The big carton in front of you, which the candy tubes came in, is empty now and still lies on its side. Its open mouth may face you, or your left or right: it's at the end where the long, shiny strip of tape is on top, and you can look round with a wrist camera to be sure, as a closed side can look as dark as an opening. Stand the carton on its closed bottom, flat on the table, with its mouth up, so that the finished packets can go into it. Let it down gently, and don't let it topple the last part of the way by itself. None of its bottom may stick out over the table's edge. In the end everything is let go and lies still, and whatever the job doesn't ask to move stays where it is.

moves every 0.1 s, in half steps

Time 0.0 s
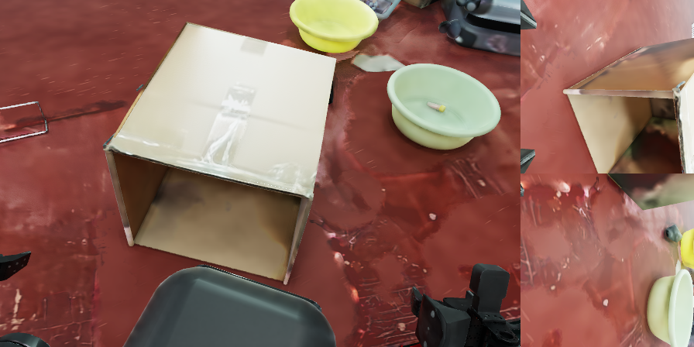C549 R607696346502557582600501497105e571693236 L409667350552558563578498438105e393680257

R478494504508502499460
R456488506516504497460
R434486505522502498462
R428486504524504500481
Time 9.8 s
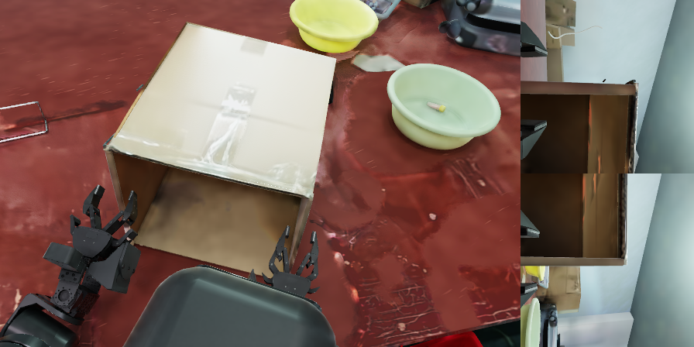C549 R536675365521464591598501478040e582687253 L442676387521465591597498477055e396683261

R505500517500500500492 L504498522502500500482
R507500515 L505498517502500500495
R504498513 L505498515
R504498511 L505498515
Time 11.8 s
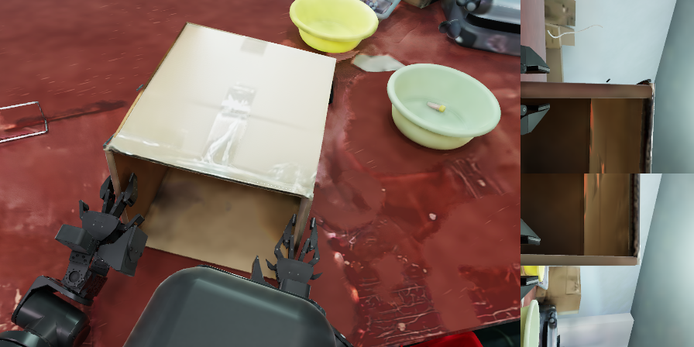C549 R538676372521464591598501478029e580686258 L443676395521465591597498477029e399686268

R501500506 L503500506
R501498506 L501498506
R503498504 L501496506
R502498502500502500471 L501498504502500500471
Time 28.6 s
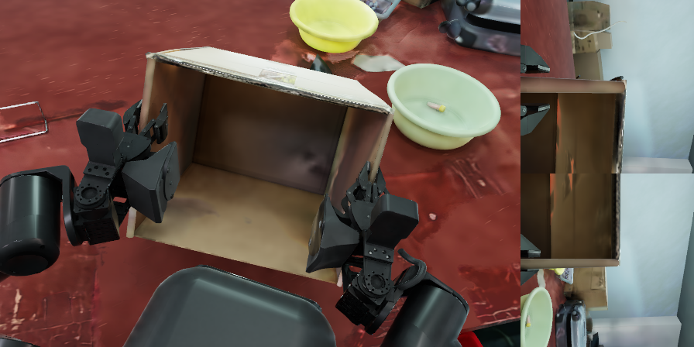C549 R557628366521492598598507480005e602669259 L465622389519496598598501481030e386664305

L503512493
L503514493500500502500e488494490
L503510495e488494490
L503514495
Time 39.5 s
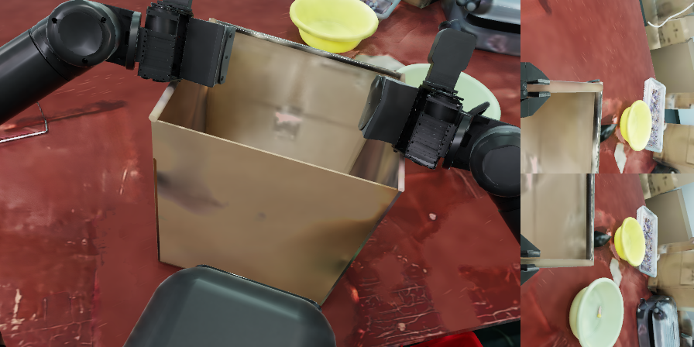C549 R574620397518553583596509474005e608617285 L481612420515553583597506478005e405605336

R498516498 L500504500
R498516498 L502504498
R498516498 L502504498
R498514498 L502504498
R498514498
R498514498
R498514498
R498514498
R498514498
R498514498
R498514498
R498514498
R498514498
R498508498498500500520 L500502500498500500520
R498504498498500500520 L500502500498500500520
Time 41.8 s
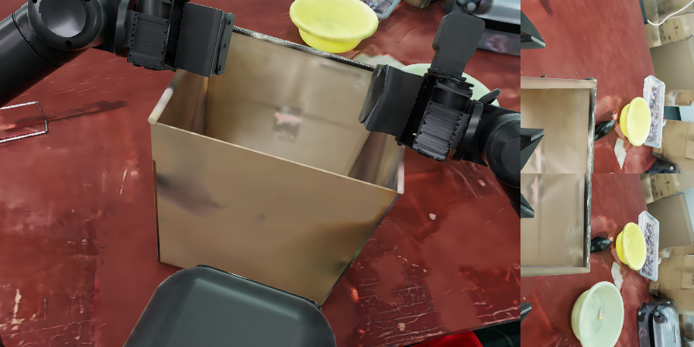C549 R571612392515554583597509476078e608613284 L481605414516554582597505477077e405601335

R508474486500504498526 L488472490500498500526
R507476484500504498509e506472487 L488472490500498500509e494474487
R507476484e505470485 L488472490e493472485
R512474486 L486472490
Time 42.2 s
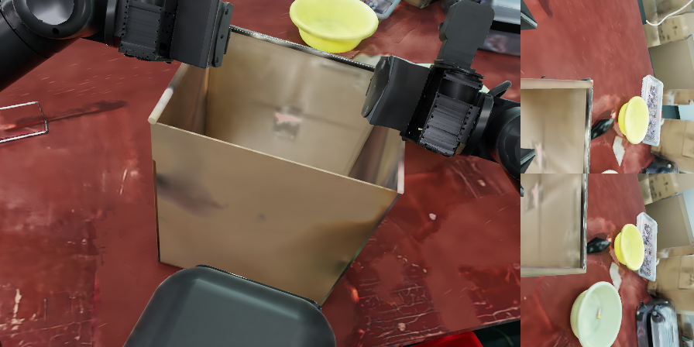C549 R570606388515554583597510476104e608608283 L480599411517554582597505477104e404596333

R510476486 L488474490
R509486492 L489484496
R512496498 L494494501
R512502500e503490491 L494498503
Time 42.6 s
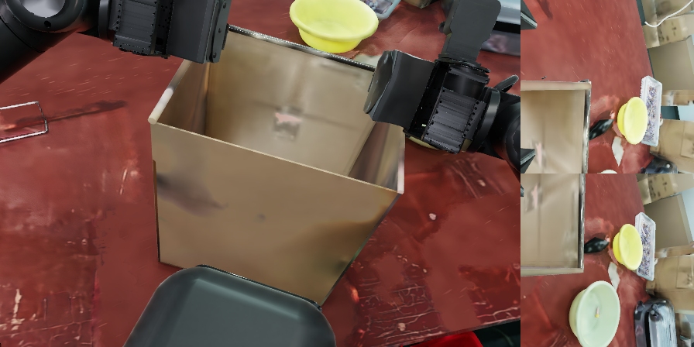C549 R569603387516554583597509476104e608607282 L480596410517554582597505477104e404595332

R512502500e503490491 L494498503
R514502498 L492498503
R510504498 L492498503
R508504501 L494500503
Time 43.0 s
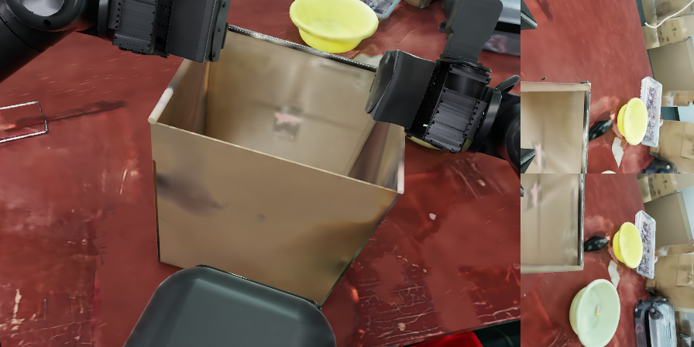C549 R570603387517554582596509475104e608605281 L479596410516554582597505477104e404595332

R504502501
R504502499
hold
hold
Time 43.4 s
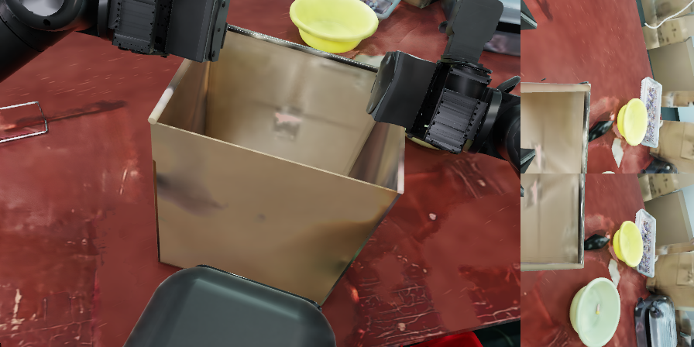C549 R571604387517554582596508474104e608605281 L479596410516554582597505478104e404595332

hold
hold
hold
hold
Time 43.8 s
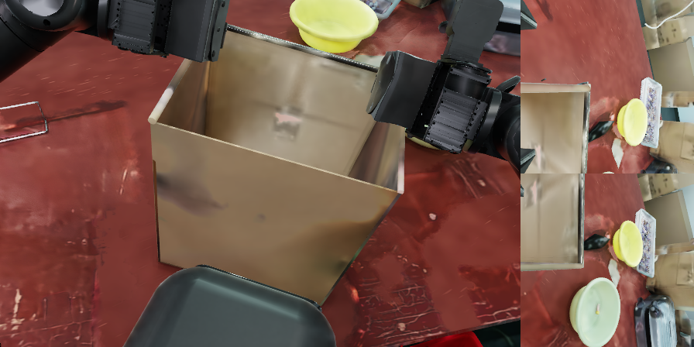C549 R571603387517554582596508474104e608605281 L479596410516554583597505478104e404595332

hold
hold
hold
hold
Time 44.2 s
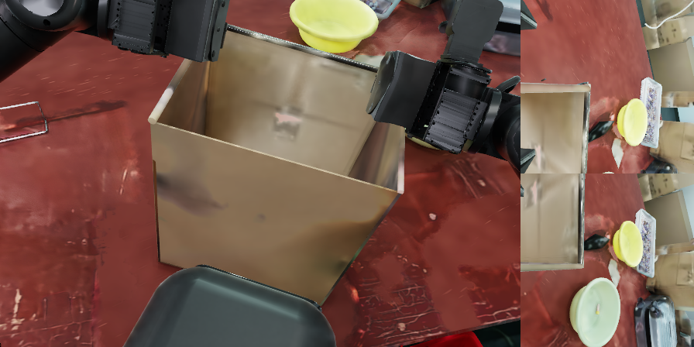C549 R571603387517554582596508474104e608605281 L479596410516554583597506478104e404595332

hold
hold
hold
hold
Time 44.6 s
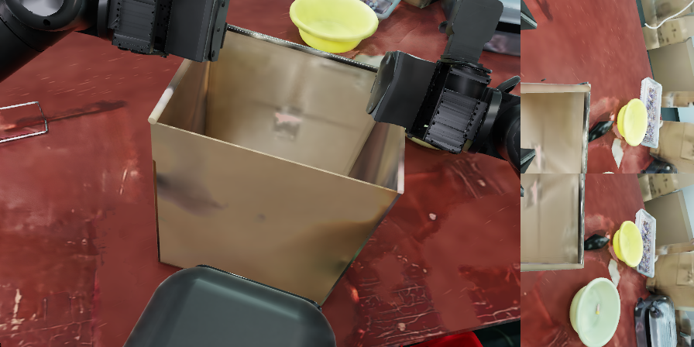C549 R571603387517554582596508474104e608605281 L479596410516554583597506478104e404595332

done
